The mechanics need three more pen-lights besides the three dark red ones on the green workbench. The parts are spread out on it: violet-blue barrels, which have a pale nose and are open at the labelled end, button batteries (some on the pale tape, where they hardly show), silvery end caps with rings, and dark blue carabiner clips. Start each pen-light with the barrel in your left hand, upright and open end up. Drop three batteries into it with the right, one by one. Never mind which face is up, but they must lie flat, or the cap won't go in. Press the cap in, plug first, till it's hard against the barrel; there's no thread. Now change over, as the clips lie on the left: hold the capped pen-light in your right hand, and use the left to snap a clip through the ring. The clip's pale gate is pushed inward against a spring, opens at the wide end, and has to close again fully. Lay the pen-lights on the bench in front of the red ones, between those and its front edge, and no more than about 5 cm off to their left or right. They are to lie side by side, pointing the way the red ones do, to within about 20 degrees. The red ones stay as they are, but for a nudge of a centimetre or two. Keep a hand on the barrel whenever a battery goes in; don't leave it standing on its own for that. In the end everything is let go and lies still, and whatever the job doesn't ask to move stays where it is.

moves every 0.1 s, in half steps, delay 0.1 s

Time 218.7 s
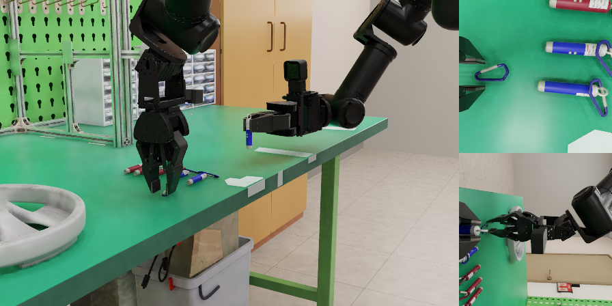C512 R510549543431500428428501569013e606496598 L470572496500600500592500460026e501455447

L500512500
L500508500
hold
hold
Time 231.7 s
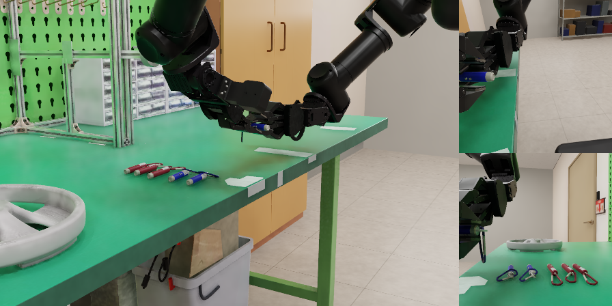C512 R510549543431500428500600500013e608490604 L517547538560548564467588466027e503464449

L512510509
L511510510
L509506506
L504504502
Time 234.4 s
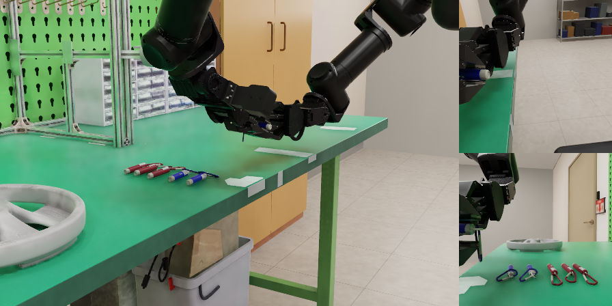C512 R510549543431500428500600500025e608490605 L519549540561547564468588466013e503465450

R533500534
R544500548 L479498480
R545496550 L461494460
R544490548 L459500464498510513500
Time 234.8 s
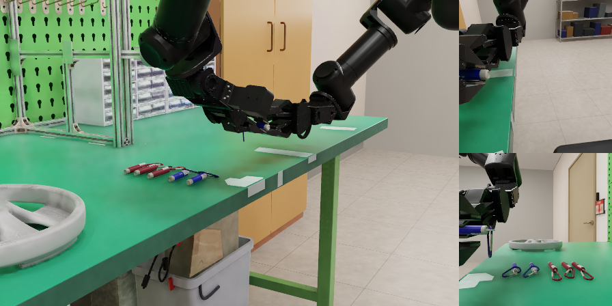C512 R516548549431500427500600499025e613488608 L517549537562547563467588467013e503464450

R540486546 L471504476498522523500
R532484537 L483502492497528525500
R526486531 L488504496498528527500
R515492517e523498507 L492504498498528527500
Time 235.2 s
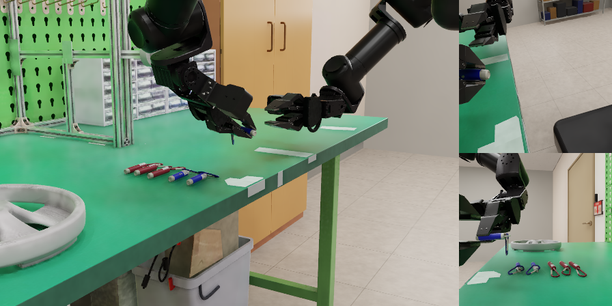C512 R523546557431500428500600500025e619485613 L511551532562557554451582470013e502461451

R507498507e513504502 L493506497497528525500
L494506499497528525500
L494506499498528527500
L493506497498528527500
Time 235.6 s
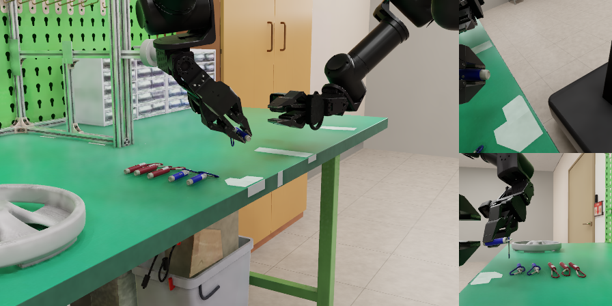C512 R525545558431500427500600500025e621484614 L509553530558572539429568482013e501456455

L493506497497528525500
L493506497497530525500
L493506497498530527500
L493506497498528527500
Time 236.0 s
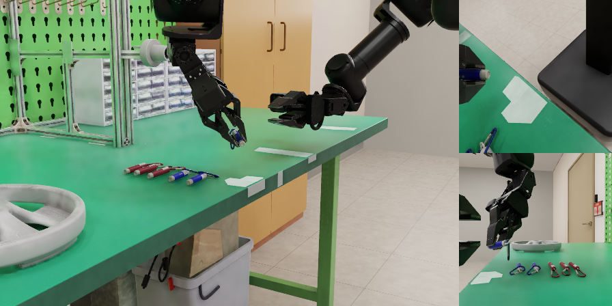C512 R525545559431500428500600500025e622484614 L506555529549583526414552497013e501452459

L495506496497528525500
L493508497497528525500
L493508497497530525500
L495508496497530525500
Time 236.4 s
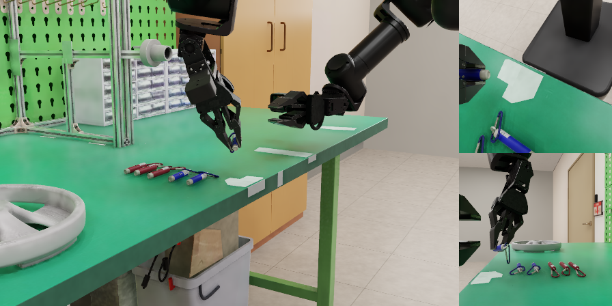C512 R525545559431500428500600500025e622484614 L504558527536592515407534514013e501449461

L495508496497528525500
L494508494497528525500
L494508494497528525500
L493508493495528526500e504476526
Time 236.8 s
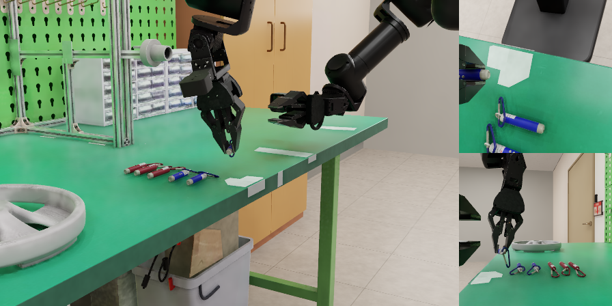C512 R525545559431500428500600500025e622484614 L501560526519598508407516533013e501445465

L495508491495530526500e505476527
L490520483496524521500
L487532475498514513500
L488536470499506506500
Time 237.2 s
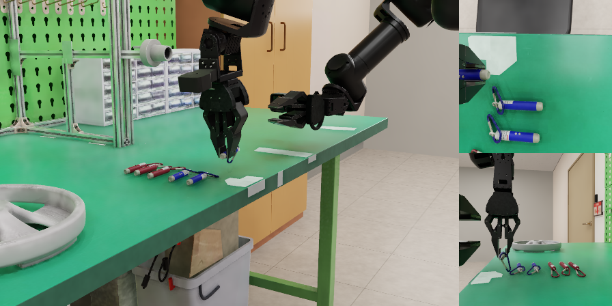C512 R525545559431500428500600500025e622484614 L499562525504600504412501548013e501443468

L496540467
L499526479
L497522480
L495520480
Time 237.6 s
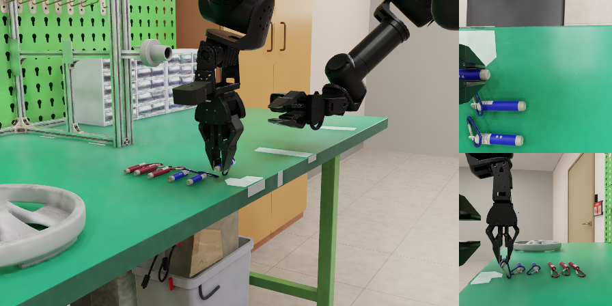C512 R525545559431500428500600500025e622484614 L496568521501600504413499550013e501445466

L497520476
L497516480
L498514482
L498514482
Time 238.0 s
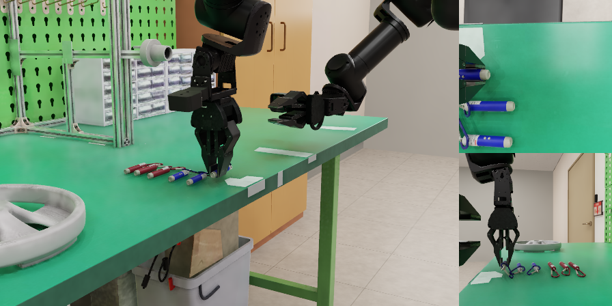C512 R525545559431500428500600500025e622484614 L494570518501600504413499550013e501446465

L501512486
L501512486
L499512484
L499512484
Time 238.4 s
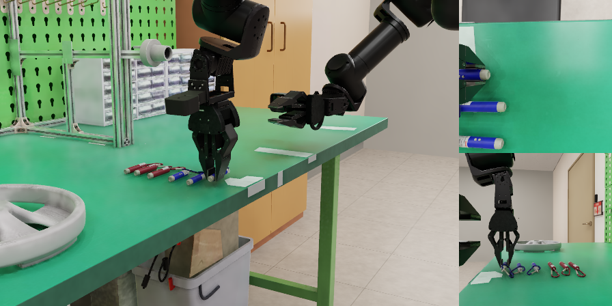C512 R525545559431500428500600500025e622484614 L493571516501600504413499550013e501447464

L503510489
L505508492
L504506495
L504506495e500498507
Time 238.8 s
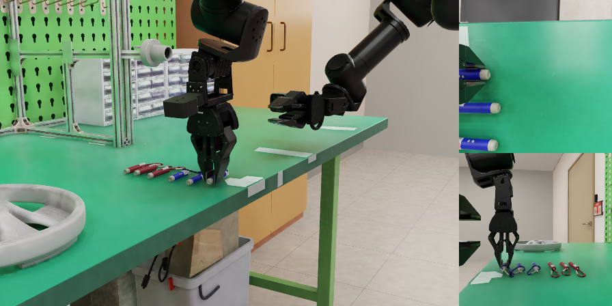C512 R525545559431500428500600500025e622484614 L493572515501600504413499550013e501447463

L504506495
hold
L498496504
L499496503
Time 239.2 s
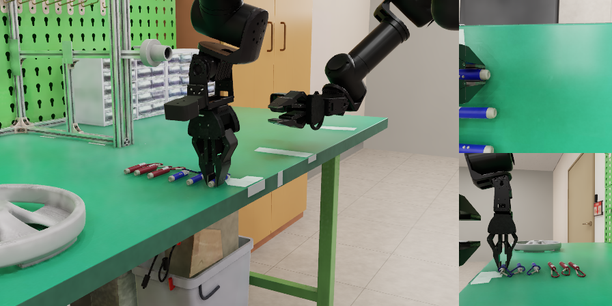C512 R525545559431500428500600500025e622484614 L494573513502600503413500550013e501448464

L499498503
hold
hold
hold
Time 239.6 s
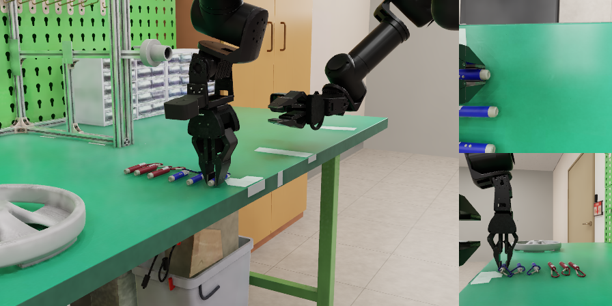C512 R525545559431500428500600500025e622484614 L493573514502600503413500550013e501447464

hold
L500500500500500500514
L500500500500500500506
hold
hold
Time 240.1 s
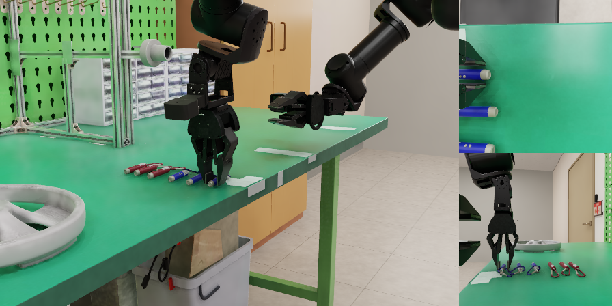C512 R525545559431500428500600500025e622484614 L493573514501600503413500550021e501447464

hold
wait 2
L500476500
L500452500
L499438529500500500509
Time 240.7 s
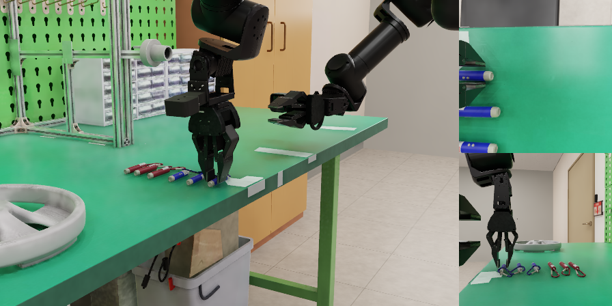C512 R525545559431500428500600500025e622484614 L494570514502600503413500550019e501445464

L501438558500500500509
L503452578503502501506
L499472571
L502484553
